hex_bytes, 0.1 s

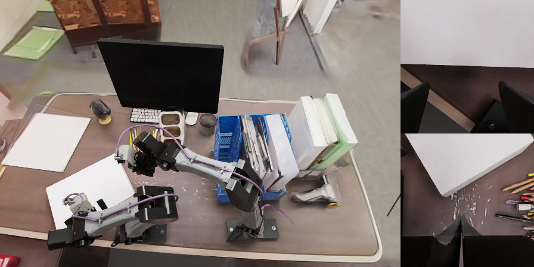R -245 791 317, -77 63 -4, -4 1 100, 0. L -409 902 156, -36 78 52, 82 0 57, 87. Camera 976, 0 84 54, 100 0 0

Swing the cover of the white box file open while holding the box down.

800800800800800800FFF7FF7FE8457EF7EF7FE000
